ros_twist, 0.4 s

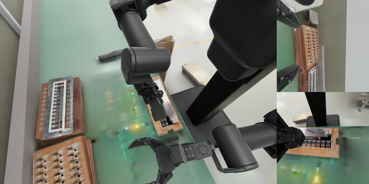R 264 9 96, -39 -1 -92, 92 1 -39, 0. L 479 229 188, 95 -14 -26, -14 -99 2, 108. Camera 449 265 724, -16 -48 -86, -95 32 0

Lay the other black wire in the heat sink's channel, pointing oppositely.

right_twist: {linear: {x: -0.067, y: -0.038, z: 0.000}, angular: {x: 0.02, y: 0.07, z: -0.11}}
right_gripper: {position: 0.000}
left_twist: {linear: {x: 0.000, y: 0.000, z: 0.000}, angular: {x: 0.00, y: 0.00, z: 0.00}}
left_gripper: {position: 0.108}
